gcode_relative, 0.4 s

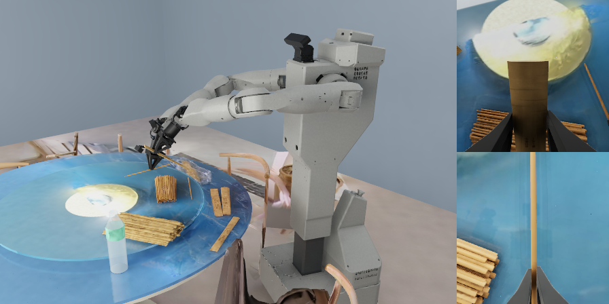R 771 -252 93, 28 7 -96, 28 -96 1, 5. L 768 -84 243, 69 1 -72, 4 -100 2, 30. Base. Camera 1005 1731 891, -29 -89 -34, -95 31 0

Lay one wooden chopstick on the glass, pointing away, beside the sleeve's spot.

T1 G91 G1 X22.8 Y-53.1 Z9.1 A0.7 B-1.4 C-9.6 S0.0
T2 G91 G1 X0.7 Y-9.1 Z2.2 A0.3 B0.7 C1.9 S0.0
M100 (base) 0.0 0.0 0.1
